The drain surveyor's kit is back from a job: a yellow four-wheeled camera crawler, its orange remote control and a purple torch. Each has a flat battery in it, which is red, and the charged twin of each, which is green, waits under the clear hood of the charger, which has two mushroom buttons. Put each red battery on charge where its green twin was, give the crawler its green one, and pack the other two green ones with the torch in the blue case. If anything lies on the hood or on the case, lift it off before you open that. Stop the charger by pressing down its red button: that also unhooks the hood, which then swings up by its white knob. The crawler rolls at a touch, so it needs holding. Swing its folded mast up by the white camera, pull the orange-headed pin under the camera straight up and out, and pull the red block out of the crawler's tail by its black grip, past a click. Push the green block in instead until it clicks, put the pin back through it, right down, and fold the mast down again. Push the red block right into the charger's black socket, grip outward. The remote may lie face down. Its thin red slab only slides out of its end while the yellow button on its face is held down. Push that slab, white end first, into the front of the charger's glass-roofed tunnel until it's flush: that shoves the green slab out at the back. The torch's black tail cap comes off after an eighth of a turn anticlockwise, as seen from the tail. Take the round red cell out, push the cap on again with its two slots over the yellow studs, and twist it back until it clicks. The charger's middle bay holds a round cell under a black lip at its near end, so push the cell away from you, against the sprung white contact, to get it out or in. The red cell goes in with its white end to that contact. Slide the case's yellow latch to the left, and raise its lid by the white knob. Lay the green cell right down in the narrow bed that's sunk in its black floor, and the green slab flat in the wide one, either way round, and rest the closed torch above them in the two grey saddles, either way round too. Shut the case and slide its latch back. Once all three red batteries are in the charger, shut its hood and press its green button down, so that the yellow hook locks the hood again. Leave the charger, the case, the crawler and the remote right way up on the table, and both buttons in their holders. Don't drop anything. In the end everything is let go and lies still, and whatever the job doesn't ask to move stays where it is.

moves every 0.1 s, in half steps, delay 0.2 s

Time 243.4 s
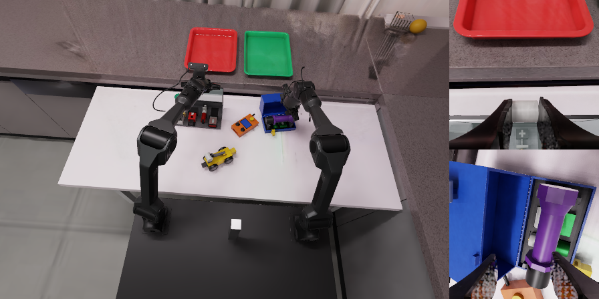C563 R576717413500594534528533410045 L482702430507565576600500491022

R511452526513460473500 L492546422480500503500
R513474527515460473500 L493556426480500503500
R515490531515460473500 L495562430480500503500
R514496537517458473500 L495568440480500503500
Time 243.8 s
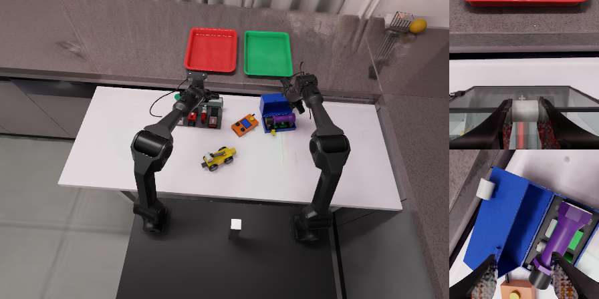C563 R577709417502592539550533420045 L481707418506572569600500491022

R512502537519458473500 L496574448480500503500
R512506537517458473500 L496578458482500503500
R514508539517460473500 L496580464482500503500
R516504539519460473500 L499578470482500503500
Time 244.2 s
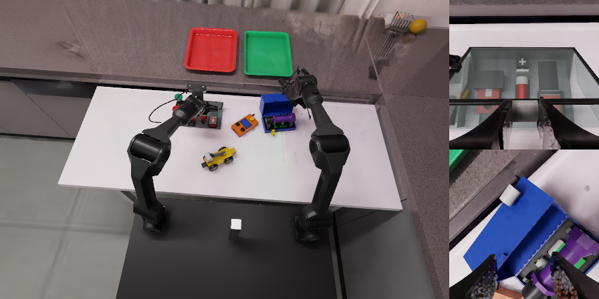C563 R577709422503588547572531437045 L480716408505578562600500491022

R516504539519460473500 L497578476482500503500
R516502541519460475500 L497578480482500503500
R514500541519460475500 L497578484482500503500
R512500541521460477500 L497572488484500503500
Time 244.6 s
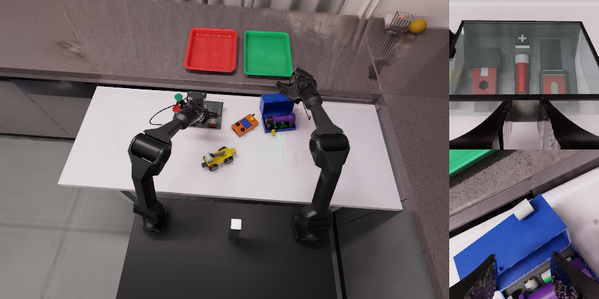C563 R579711427503584554588523459045 L479723404505582557600500491022

R510498542521460477500 L498568492486500503500
R510496542521462479500 L498562496488500503500
R512494541521462479500 L500558498490500502500
R512490543523462479500 L500546500492500502500
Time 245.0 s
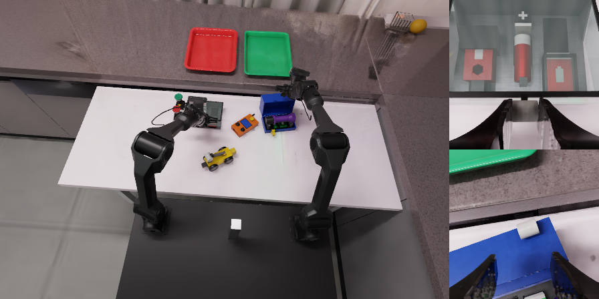C563 R580713431500580560598513483045 L479730401504585552600500491022

R512486545523462479500 L500534500
R508480536521476487500 L500528502
R505474528518490495500 L500526502
R505470520514500501500 L500524502
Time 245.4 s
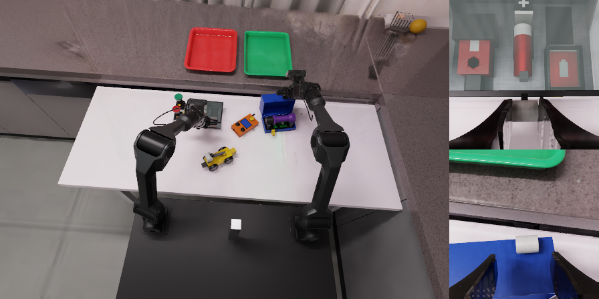C563 R581716435495577563600502505045 L479733401504586550600500492022

R505472516512504503500 L500524502
R505472516512504503500 L498520502
R505472516512504503500 L500510502
R505490516510504504500 L500504502
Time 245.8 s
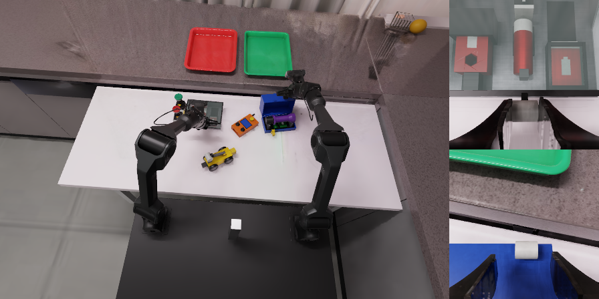C563 R581716437493576565599499511045 L479736401504587549600501492022

R503506514506502504500 L500504502
R500518510 L500504502
R498526506 L500504502
R498524504 L500504502
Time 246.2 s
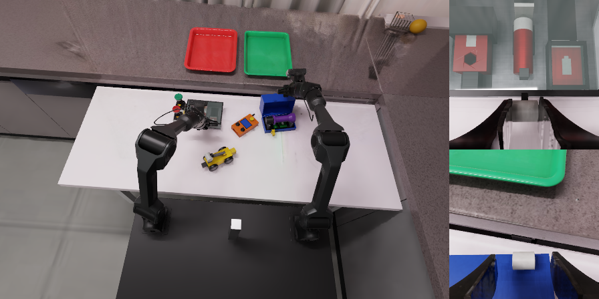C563 R581715439493573568599500510045 L479736401504587549600501492022

R498524502 L500504502
R498524502 L500504502
R498524500 L500504502
R498524500 L500504502
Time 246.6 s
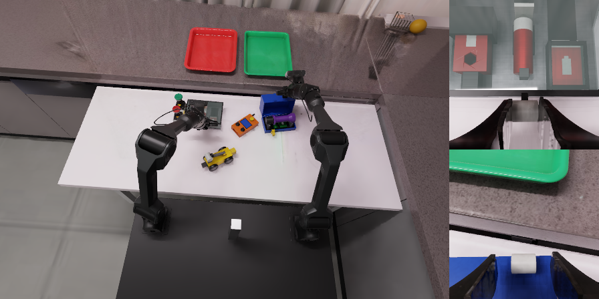C563 R581718440493572569600500510045 L479736401504587549600501492022

R498518500 L498506502
R498512498 L500504502
R498508498 L500504502
R498504498 L500504502
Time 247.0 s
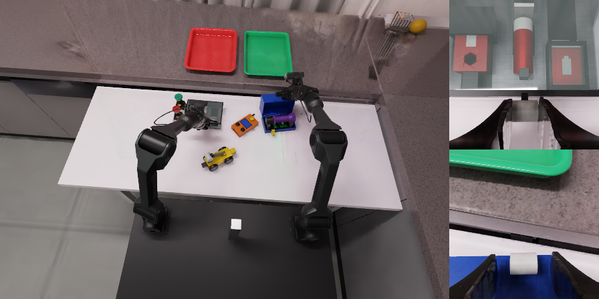C563 R581721440493572569600500510045 L479736401504587549600501492022

R498504498 L500504502
R498504498 L500504502
R498504498 L500504502
R498502498 L500504502
L500504502
L500504502
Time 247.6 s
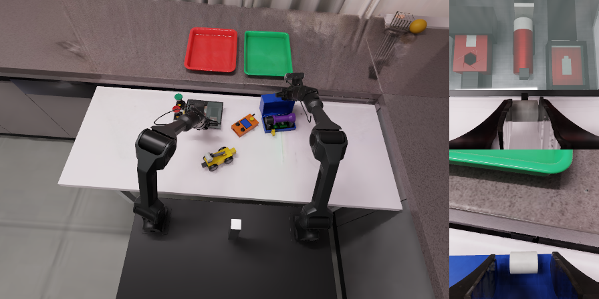C563 R581722440493573569600500510045 L479736401504587549600501492022

L500504502
L498504502
R500498500502500500472 L500504502500500500522
R500498500502500500471 L500504502500500500522
R500496500502500500485 L498506500500500500512
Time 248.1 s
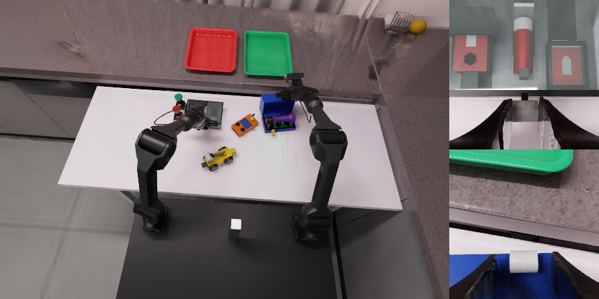C563 R581722440493573568600500510039 L479736401504587549600500492027

R500494500 L494506496
R500494500 L493480484
R502494500 L493456472
R503490488498500498506 L478442491
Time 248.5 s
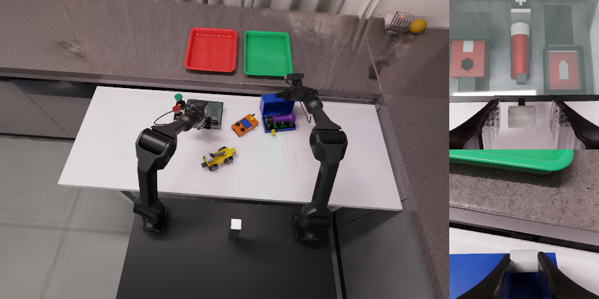C563 R581722440493572569600500510022 L480736402505586550600500491043

R505482476496500498500 L465440516500498502500
R507480470494500498500 L460448534
R506480466492500498500 L458448546502498500500
R506482462492500498500 L460448552502500498500
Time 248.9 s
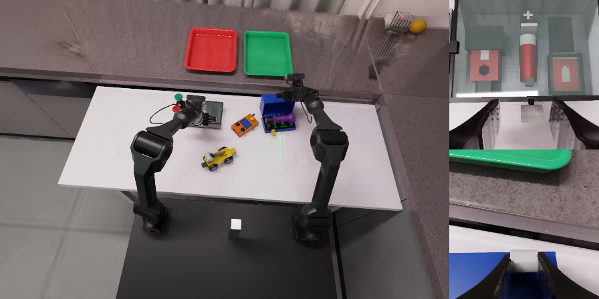C563 R581721438493573568600500510022 L476728403504586551600501491043

R506484462492500498500 L460454554502500498500
R506488462492500498500 L460460554
R506490460492500498500 L462462554502500500500
R506492460492500498500 L464460554
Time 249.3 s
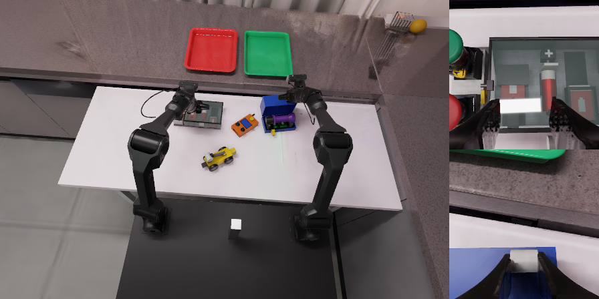C563 R582718433493575566600500510022 L470720412504584554600501491043

R506494460490500498500 L463466558
R506498460490500498500 L461470562502500498500
R506498460492500498500 L461476562
R508504454490500498500 L478482537
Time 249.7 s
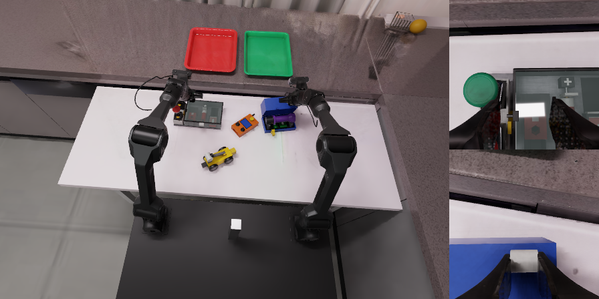C563 R583717426494578563600500510022 L462714424503584555600502491043

R508508448490500498500 L493486514
R507514446488500499500 L504486500
R509518444488500499500 L510484498
R508524448488500499500 L512482497502500494500
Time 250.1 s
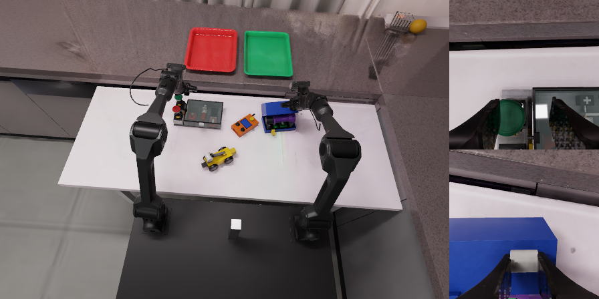C563 R584717418494580559600500510022 L457714431502584554600503491043

R508528448488500499500 L512482497504500494500
R508532454488500499500 L508484498
R508536456488500499500 L506486498
R506540460488500499500 L504506498
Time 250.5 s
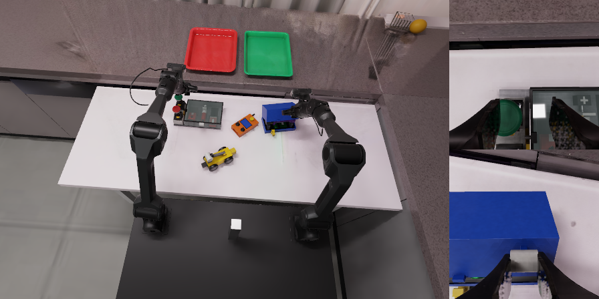C563 R585720410495583555600500510022 L458714431504584554600501491043

R506544464488500499500 L504528500
R507546468488498499500 L504540502
R507548470486498499500 L504540502
R507550474486498499500 L504540504
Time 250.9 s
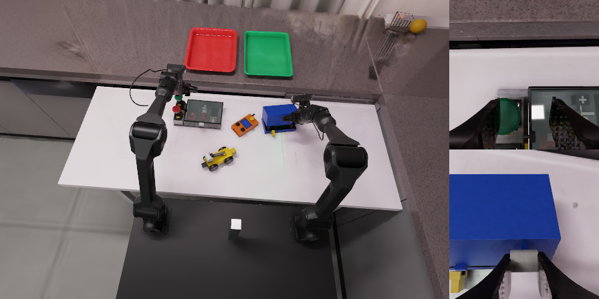C563 R585724404496585552600500509022 L458715431504583555600501491043

R505550476486498499500 L504540504
R505550478488498499500 L504542504
R505550480488498499500 L504544502
R503542484488498499500 L504546502
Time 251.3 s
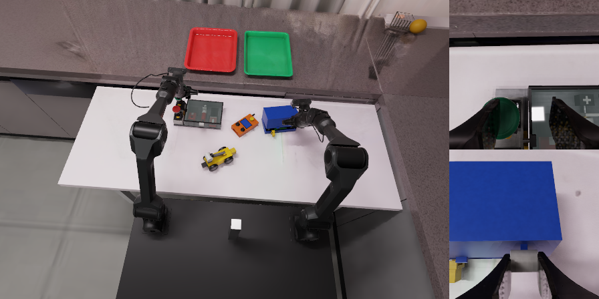C563 R586727401496586550600499509022 L458719431504583556600501491043

R503536488490498498500 L502546502
R504534490490498498500 L502542500
R504534490490498498500 L502538496
R504534490490498498500 L502532496
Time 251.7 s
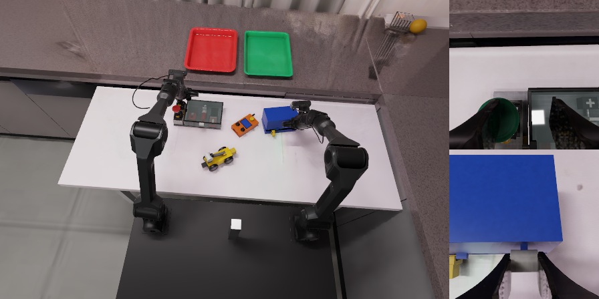C563 R586728400496587550600499509022 L458722431505582557600500491043

R504534490490498498500 L502530496494500500500
R504530492490498498500 L502508494494498502500
R502522494492500500500 L500486494492494504500
R500512498 L500466494492496502500
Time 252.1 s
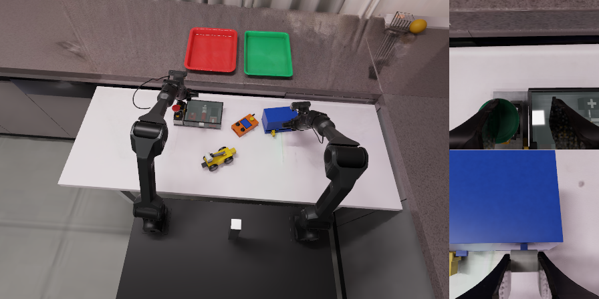C563 R586730399496588548599499510022 L458722432505582558600500491043

L496450494
L493436482500502500500
L491432470
L493434468
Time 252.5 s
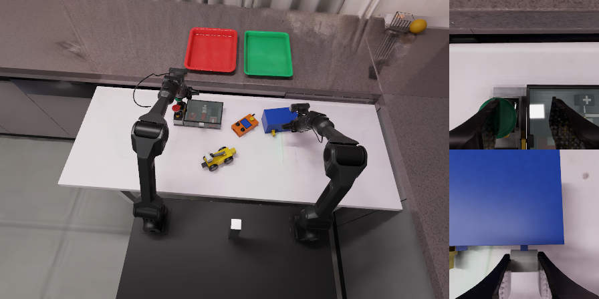C563 R586733399496589546599499511022 L459719430503584554600501492043

L490448466
L488464467
L489474470
L491478474
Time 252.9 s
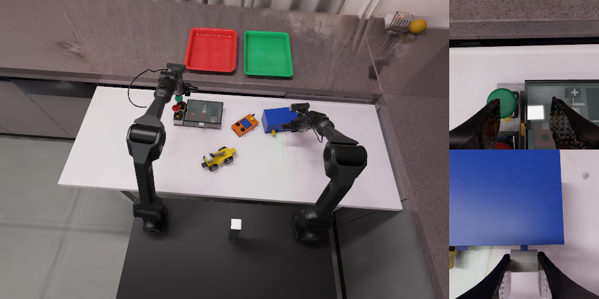C563 R586733399496589546599499511022 L459709426504583556600501491043

L491484478
L491486482
L493488482
L493488484
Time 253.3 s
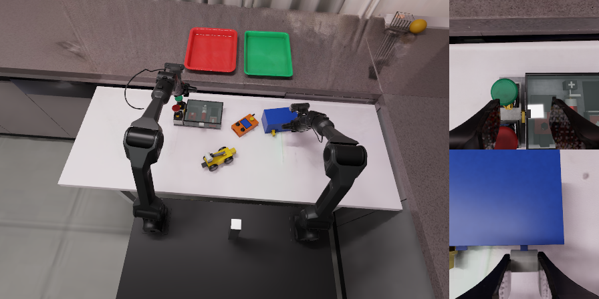C563 R586733399496589546599499511022 L458705423504583556600501491043

L491488482
L493492488
L494496492
L494500494
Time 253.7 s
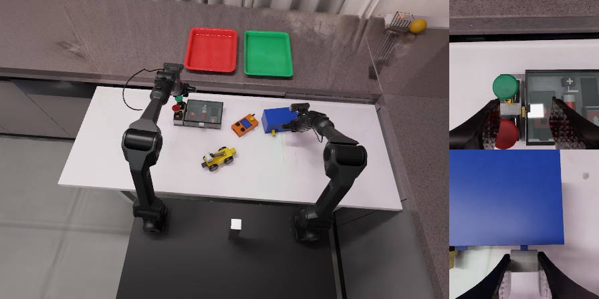C563 R586733399496589546599499511022 L458703421504583556600501491043

L494500496
L494500496
L494500496
L496500498
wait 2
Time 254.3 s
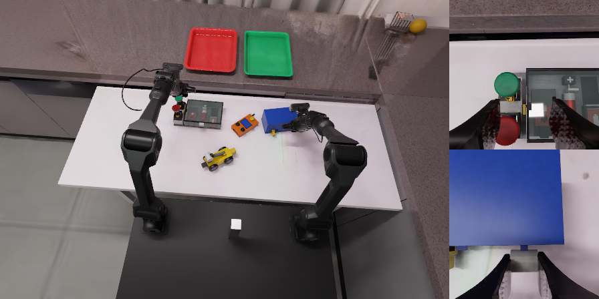C563 R586733399496589546599499511022 L457703420504583555600501491043

hold
R500500500502500500518
R500500500502500500518
R500498500502500500510
R500496498
